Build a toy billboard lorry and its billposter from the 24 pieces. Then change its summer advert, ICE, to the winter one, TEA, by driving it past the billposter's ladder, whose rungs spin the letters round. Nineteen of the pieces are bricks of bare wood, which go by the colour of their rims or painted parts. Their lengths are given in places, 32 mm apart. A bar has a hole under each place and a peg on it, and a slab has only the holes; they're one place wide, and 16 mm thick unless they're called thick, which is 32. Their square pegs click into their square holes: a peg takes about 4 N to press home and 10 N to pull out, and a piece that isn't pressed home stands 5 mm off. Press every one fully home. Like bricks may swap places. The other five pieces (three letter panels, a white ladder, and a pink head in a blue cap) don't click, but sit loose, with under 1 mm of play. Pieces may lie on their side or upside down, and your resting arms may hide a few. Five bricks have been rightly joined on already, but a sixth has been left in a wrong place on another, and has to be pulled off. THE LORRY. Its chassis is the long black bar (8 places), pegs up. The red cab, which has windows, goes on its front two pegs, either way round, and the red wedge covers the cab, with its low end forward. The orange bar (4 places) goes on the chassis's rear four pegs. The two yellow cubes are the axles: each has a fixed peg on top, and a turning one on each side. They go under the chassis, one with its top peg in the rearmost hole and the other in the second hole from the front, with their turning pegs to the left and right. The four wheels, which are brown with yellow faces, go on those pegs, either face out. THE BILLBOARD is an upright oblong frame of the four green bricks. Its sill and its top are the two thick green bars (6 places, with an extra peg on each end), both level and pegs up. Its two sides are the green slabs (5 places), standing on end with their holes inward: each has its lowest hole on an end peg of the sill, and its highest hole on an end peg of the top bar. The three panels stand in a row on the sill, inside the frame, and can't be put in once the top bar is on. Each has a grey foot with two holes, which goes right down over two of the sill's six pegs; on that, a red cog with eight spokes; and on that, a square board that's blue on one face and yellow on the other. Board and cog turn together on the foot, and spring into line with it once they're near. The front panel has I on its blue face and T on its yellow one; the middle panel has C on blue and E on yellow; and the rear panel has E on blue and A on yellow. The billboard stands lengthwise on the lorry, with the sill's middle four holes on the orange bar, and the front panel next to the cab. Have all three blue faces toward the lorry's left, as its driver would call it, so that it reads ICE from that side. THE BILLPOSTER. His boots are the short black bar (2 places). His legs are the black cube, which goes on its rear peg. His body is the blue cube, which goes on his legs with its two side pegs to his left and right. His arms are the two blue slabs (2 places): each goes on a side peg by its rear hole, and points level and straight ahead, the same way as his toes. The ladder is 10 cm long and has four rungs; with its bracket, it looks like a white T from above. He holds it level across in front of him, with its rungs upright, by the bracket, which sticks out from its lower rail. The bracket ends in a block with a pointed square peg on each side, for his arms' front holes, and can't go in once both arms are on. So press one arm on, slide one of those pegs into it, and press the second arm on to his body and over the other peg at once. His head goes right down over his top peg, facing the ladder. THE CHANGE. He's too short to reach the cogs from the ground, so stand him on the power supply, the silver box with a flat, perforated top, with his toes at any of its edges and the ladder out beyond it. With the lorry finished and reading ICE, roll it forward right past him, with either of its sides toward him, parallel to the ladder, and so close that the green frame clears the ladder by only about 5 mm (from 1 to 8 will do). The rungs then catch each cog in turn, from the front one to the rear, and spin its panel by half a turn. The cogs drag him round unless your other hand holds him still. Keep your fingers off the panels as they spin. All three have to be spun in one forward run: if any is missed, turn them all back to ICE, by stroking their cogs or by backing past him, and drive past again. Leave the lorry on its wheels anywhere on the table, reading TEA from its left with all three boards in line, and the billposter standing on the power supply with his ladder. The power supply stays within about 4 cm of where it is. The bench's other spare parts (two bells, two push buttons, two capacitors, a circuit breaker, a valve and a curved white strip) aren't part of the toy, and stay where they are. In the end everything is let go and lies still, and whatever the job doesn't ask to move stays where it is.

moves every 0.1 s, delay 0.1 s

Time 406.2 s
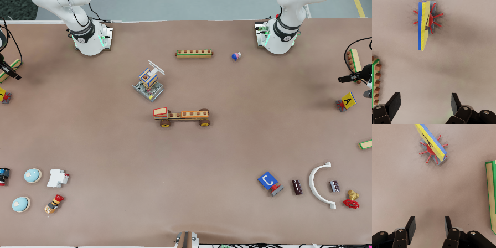C570 R276740408504600499425504566048e342592459 L683728393493591541403504475077e634593445

R457502511501496505500 L544513515502510498500
R456502512501496505500 L545514517502511498500
R454503513501496505500 L548516520502512498500
R458502511501497505500 L542514516502510497500
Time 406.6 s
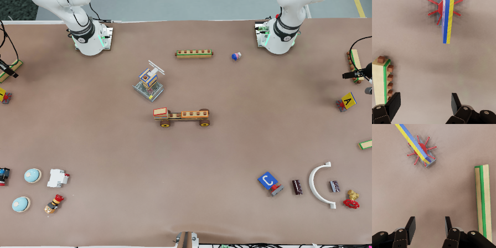C570 R270741412504600499423504563048e341593453 L692732400495590543402503483077e637594442

R458502511501496505500 L541515517502510498500
R459502510501496504500 L542516519503510498500
R457503511501495504500 L544517521503511498500
R461502509501496504500 L541514518502510498500
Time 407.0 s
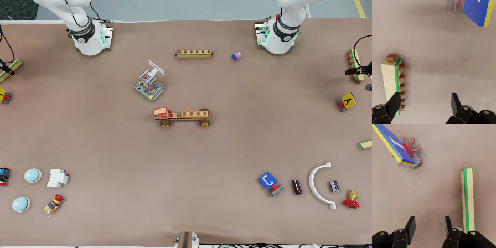C570 R262742416503600499421503561048e340595447 L701738408497589546400501492077e640596439

R463502508501496503500 L539513515502509498500
R467502506501497503500 L536511512502509498500
R469501505501497502500 L534509510502508497500
R471501504501497502500 L532507507502508497500
